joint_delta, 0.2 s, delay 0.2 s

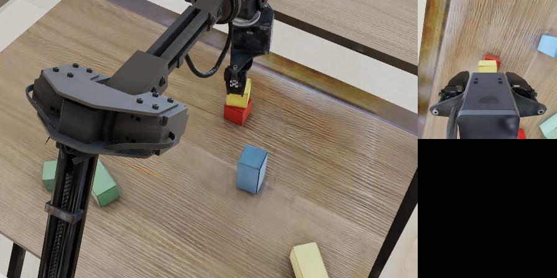R joints 5 36 -28 -1 81 77, 435 36 85, 1 -3 -100, -95 -31 0, 49. Camera 14 -165 585, 50 30 -81, 51 -86 0

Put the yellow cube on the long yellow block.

R496502495517506494501
